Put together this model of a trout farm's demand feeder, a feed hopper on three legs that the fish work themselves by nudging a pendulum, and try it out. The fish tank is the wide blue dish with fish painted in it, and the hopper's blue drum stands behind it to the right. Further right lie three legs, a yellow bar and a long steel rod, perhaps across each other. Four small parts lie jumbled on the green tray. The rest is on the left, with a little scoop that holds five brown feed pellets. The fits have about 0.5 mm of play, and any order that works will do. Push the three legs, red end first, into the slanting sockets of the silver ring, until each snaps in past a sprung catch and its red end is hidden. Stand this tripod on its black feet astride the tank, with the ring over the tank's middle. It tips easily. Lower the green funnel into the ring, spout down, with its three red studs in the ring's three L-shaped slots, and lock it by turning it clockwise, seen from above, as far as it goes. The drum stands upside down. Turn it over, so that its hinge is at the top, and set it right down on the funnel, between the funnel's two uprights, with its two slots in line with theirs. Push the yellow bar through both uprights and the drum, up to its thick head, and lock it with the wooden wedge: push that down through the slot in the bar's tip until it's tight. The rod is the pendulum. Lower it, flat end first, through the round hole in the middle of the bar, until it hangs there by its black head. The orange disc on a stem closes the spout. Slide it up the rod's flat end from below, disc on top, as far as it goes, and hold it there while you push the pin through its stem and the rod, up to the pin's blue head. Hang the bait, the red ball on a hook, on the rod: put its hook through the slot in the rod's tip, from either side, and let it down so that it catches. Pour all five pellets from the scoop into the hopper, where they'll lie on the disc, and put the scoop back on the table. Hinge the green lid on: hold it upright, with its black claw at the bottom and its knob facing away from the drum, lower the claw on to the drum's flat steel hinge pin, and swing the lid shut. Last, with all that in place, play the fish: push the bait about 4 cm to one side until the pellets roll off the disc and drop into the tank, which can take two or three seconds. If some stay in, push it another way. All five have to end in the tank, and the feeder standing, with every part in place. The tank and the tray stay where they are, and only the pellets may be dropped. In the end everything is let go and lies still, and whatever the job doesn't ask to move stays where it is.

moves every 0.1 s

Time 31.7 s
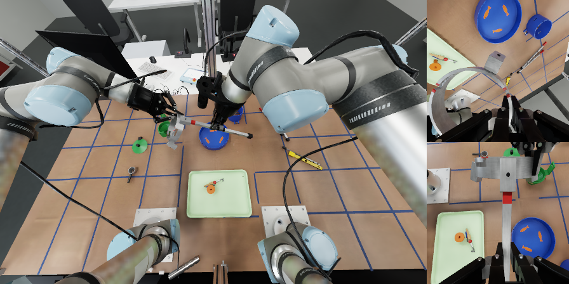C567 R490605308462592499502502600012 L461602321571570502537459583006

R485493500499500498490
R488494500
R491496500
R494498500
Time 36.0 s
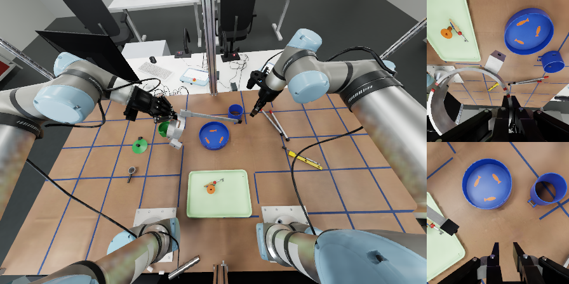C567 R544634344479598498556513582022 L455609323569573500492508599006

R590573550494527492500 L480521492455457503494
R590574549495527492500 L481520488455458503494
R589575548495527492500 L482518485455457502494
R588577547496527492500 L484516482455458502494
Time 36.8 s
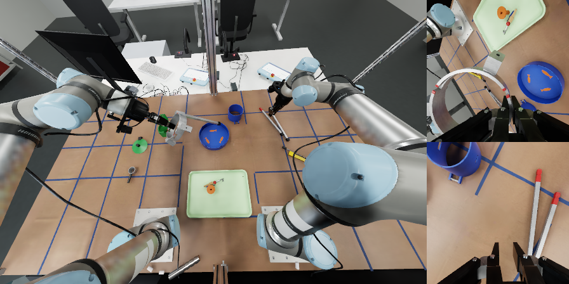C567 R585671368492600497587508548022 L448617316569572493436565541006

R581579542498525492500 L494505477464465502494
R571570535499522493500 L496503482472474502494
R560561530499519494500 L497501487480481501494
R543543520500513496500 L498500492488488501494
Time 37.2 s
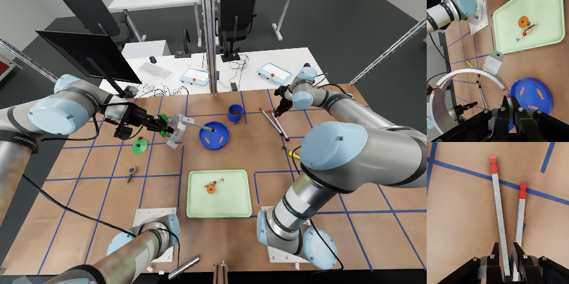C567 R603688377498600497595503531022 L447618311570571492429570507006

R528529513500509497500 L499500495493493501494
R517517507500505498500 L499500497497497500494
R509509504
R505504502
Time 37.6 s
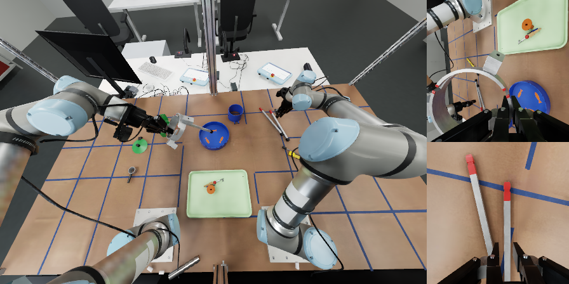C567 R608693380499600497597501526022 L447618310570571492429570501006

R503502501
R502501500
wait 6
R499504500
R500507500
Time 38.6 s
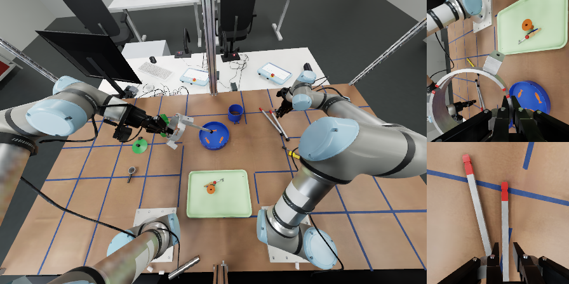C567 R608693380500600497597501525022 L447618310570571492429570502006

R500517500
R500525500500499499500
R500531501
R501534501501498498500
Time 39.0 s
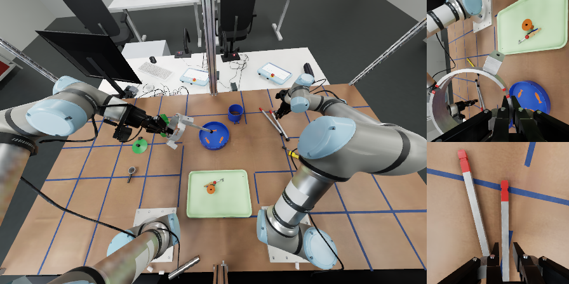C567 R609699380500600497597500525022 L446618310570571492429570502006

R500529501
R500524500
R499517500
R499511500
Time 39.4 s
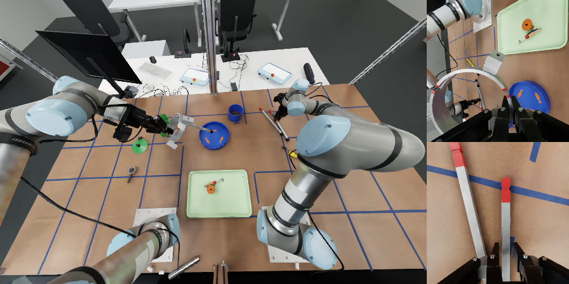C567 R609705380502600498596499526022 L447618310570571492429570502006

R499506500500500500478
R499503500500500500478
R499502500500500500478
hold
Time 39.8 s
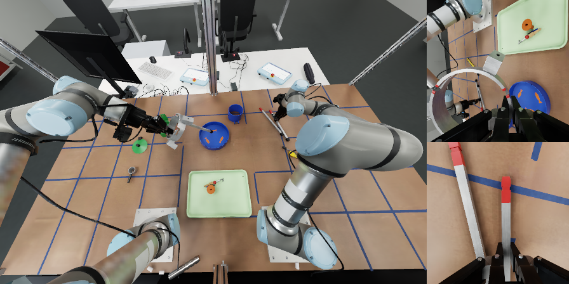C567 R609706380502600498596499527012 L447618310570571492429570502006

R499501500500500500488
R499501500499500500488
R500501500499500500488
R500501499
R500501499
R500501499
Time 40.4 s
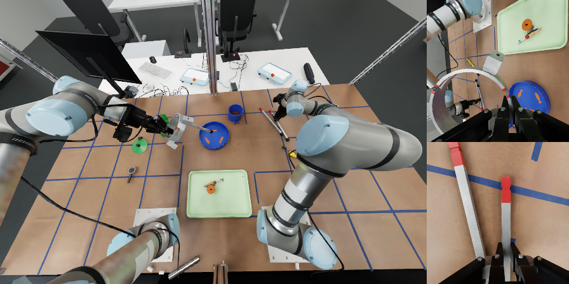C567 R609706380502600498596499527012 L447618310570571492429570502006

R500501499
R500501499
R500500499
R500500499
R500501499
R500497500
R500493500
R497481498
R494469496
R481453488501499501490
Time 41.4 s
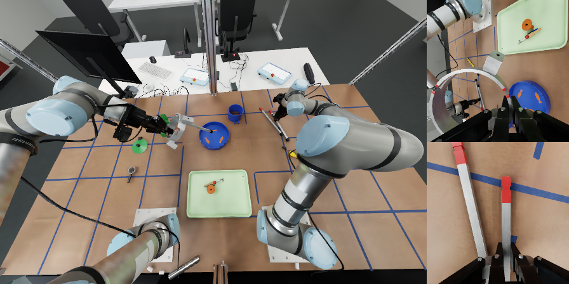C567 R608703379502600497596499527012 L447618310570571492429570502006

R470441481
R452435468501497502490
R437432457500495502490
R426430450500492503490
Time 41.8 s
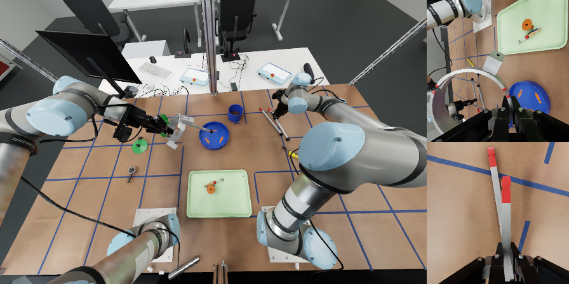C567 R598689373500600497596500529012 L447618310570571492429570502006

R419430445500490504490
R416430442501486506490
R414430441501484507490
R413430440502480509490
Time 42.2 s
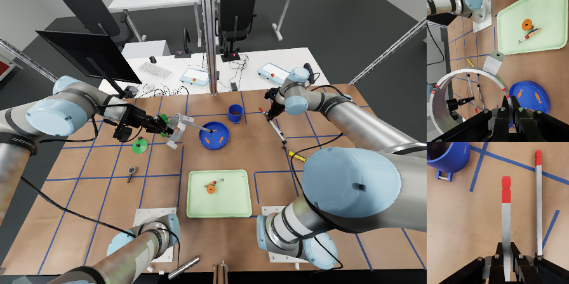C567 R581675361497600497593504537012 L447618310570571492429570502006

R413430440502477510490
R413430439503474512490
R413430439503471513490
R413430439505468514490
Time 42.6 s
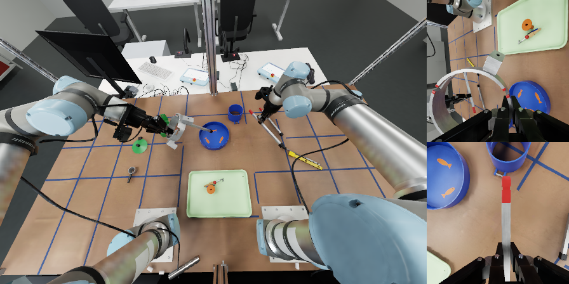C567 R560659347489599497583511554012 L447618310570571492429570502006

R412430439506465515490
R412430439508462517490
R412430439510459518490
R412430439512456520490
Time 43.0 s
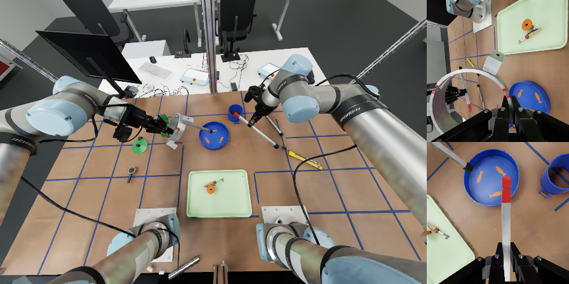C567 R536641331475597497558517580012 L447618310570571492429570502006

R412430439515454521490
R415432442516454521490
R417434445518456521490
R426441455516463518490
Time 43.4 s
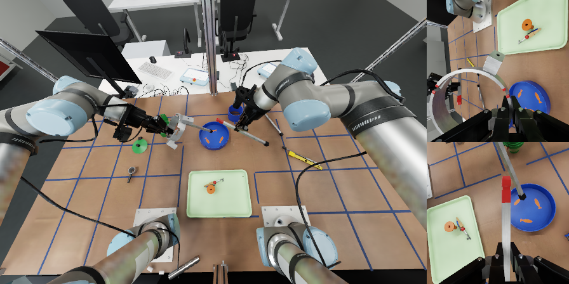C567 R518627318462592496526515595012 L447618310570571492429570502006

R434448465514470515490
R448459476510480510490
R460468486506488506490
R472477492504494503490
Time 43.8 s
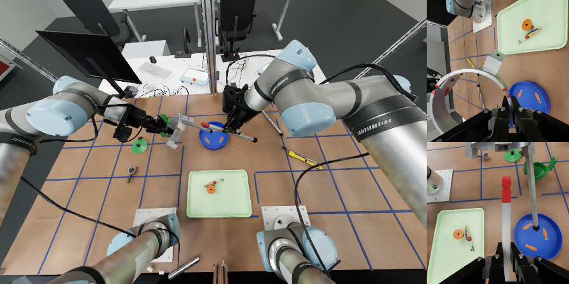C567 R502616310452588495501506600012 L447618310570571492429570502006

R482484496502497502490
R489490498
R494493499
R497495500
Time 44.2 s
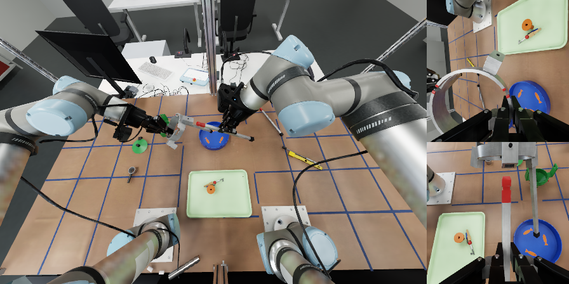C567 R498613309451587495499505600013 L447618310570571492429570502006

R498496500
R499497500
hold
hold
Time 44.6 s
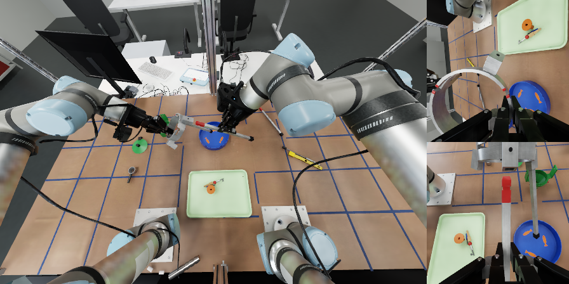C567 R498612309451587495499505600013 L447618310570571492429570502006

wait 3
R500500500
R499501501
R497501502
R496501503500500499490
R495501504
R495501504
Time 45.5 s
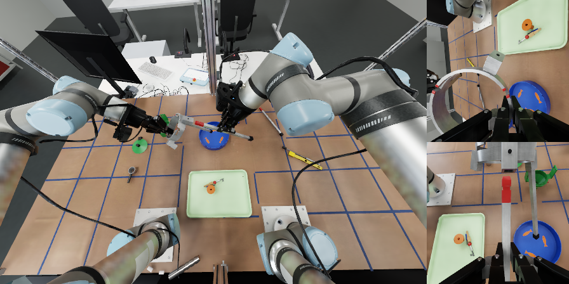C567 R497612310451587495499505600013 L447618310570571492429570502006

R497501503
R498501502
R499501502
hold
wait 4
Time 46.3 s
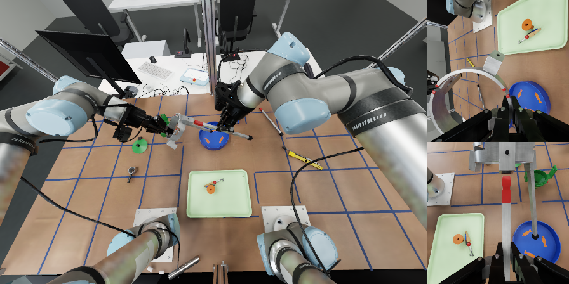C567 R496613311452587495499505600013 L447618310570571492429570502006

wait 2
R499500500
R499499500499499499490
R497498500
R496498500
R494497499
R494497499
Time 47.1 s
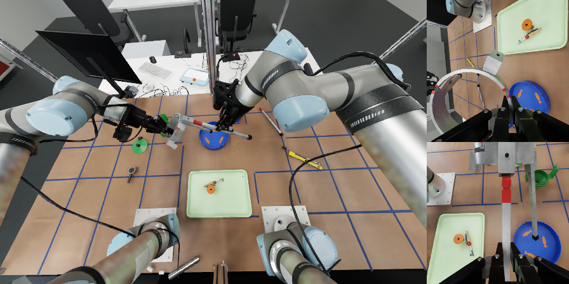C567 R495612311452588494498506600013 L447618310570571492429570502006

R494497500
R495497500
R496498500
R498499500
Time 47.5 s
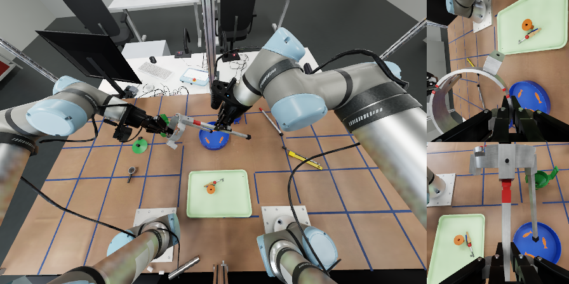C567 R494611311452588494498506600013 L447618310570571492429570502006

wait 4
R498499499
R497498500
R493496500
R490494500
R487492500
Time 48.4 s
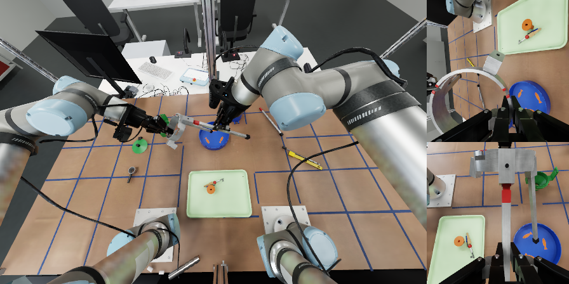C567 R493610311452588494498506600013 L447618310570571492429570502006

R484491500499500499490
R485491500
R485492500
R487493500
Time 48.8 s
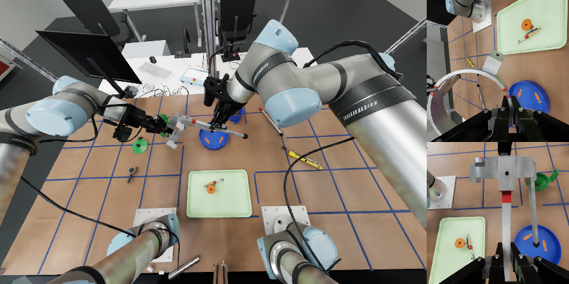C567 R490609311454588493498507600012 L446618310570571492429570502006

R489494500
R491496499 L502499500
R492497499 L503499499
R493498499 L503499499
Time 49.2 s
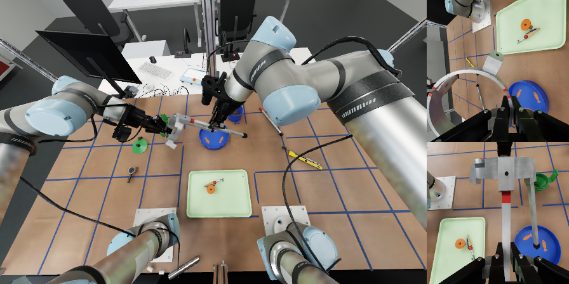C567 R489608311454589493499507600012 L446618310570571492429570502007

R493498499 L504499500
R494498499 L504499500
R494498499 L504499499
R494499499 L504499499
R494499499 L504499500
R494499499 L504499500
R495499499 L504499499
R495499499 L505499499
R495499499 L505499499
R495499499 L505499499
R495499499 L504499499
R495499499 L504499499
R494498499 L504499499
R494496499500499499490 L504499499
R492495500500499498490 L504499499
R490493500499499497490 L504499499
R488493500499499497490 L504499499
R487493500 L504499499
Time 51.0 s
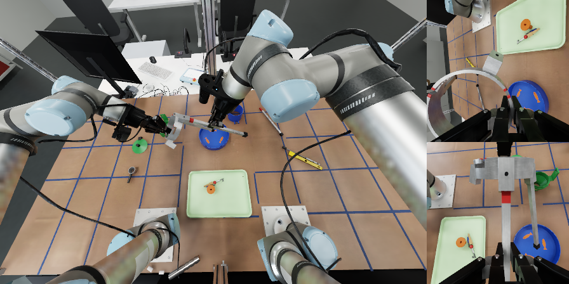C567 R488607311457590493498507600012 L445618310570571492429570502008

R487494500 L504499499
R487496499 L505499499
R488497499 L505499499
R488498500 L505499500
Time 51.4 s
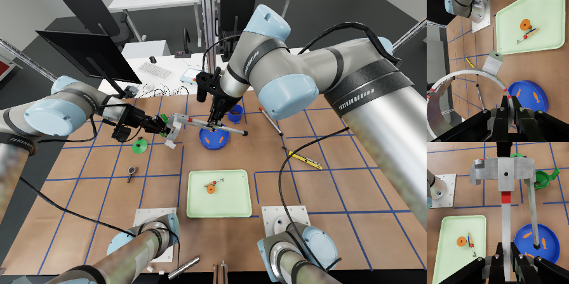C567 R488606311458590492498508600012 L445618310570571492429570502008

R489498499 L506499500
R490499499 L506498499
R491499499 L507498500
R491499499 L507499500
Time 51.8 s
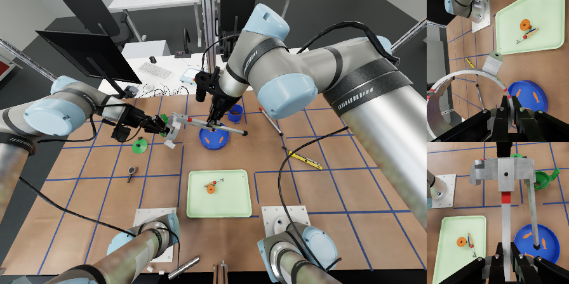C567 R487606311458590492499508600012 L445618310570571492428570502008

R491499499 L507499499
R492499499 L507499499
R492499499 L507499499
R492500499 L508499500
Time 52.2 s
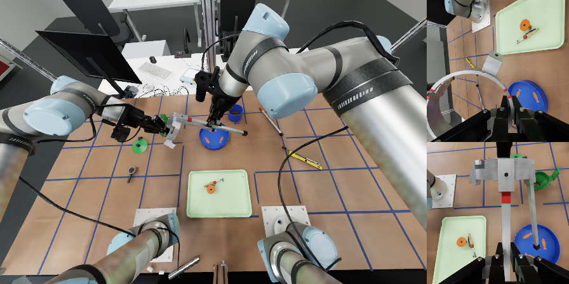C567 R487605312458590492498508600012 L445618310570571492429570502008

R492500499 L508499500
R492499499 L508499499
R492499499 L507499498
R492499499 L507498499
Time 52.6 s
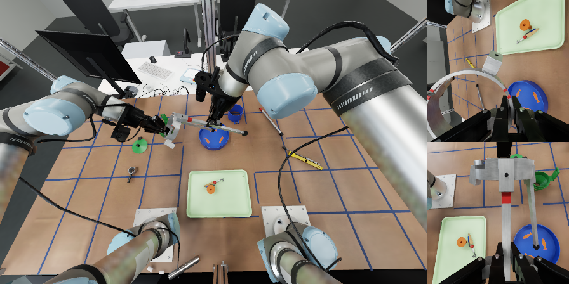C567 R487605312458590492498508600012 L445618310570571492429570502008

R492499498 L508499499
R492499499 L508499499
R492499499 L507499498
R493499499 L507499498
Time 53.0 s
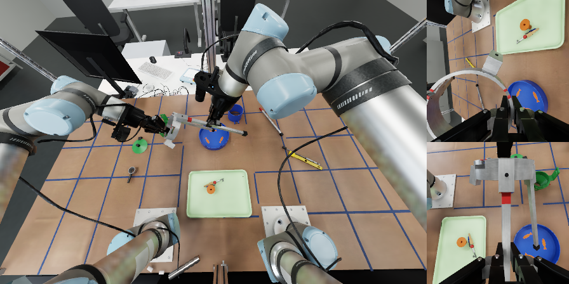C567 R487605311458590492498508600012 L445618311570571492428570502008

R492499499 L508499499
R493499499 L508499499
R493499499 L508498499
R493499499 L507498498
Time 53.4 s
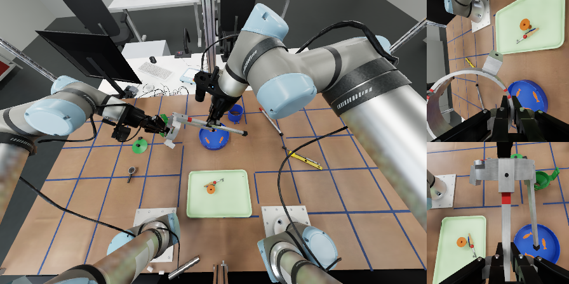C567 R487605312458590492499508600012 L445618311570571492428570501008

R493499499 L507498498
R492500499 L507498499
R492500498 L507498499
R492500498 L507498499
